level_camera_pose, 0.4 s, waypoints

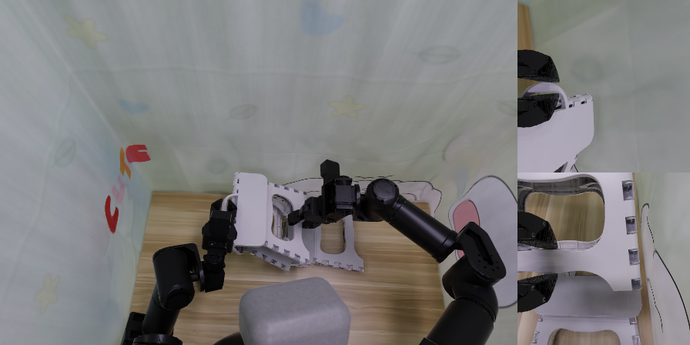R 108 1108 352, -39 92 0, 92 39 -8, 33. L -105 991 380, 4 47 88, 99 13 -12, 14. Camera 1276, -1 90 43, 100 1 0
R527777338461592500592539492033 L474748345504547588599513488014

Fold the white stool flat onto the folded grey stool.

R541783338475597498596525491000 L484760346501548588597520488000
